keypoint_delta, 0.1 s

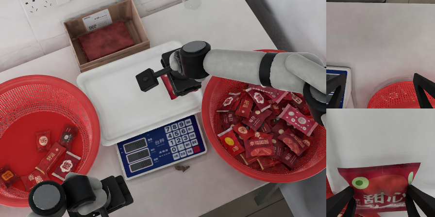R 41 1046 542, -2 100 7, -37 -8 93, 57. L -140 1052 226, -2 100 1, -90 -2 -44, 89. Camera 1181, 0 91 41, 100 0 0

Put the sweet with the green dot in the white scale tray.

R500526498502499501504503492 L500500500504500502496500498
